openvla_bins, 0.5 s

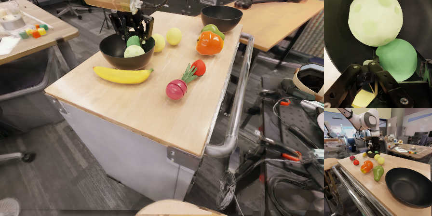R -87 -207 524, 3 65 76, -91 -30 29, 51. Camera 294, -1 -66 -75

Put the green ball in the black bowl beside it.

128 128 128 129 128 128 32
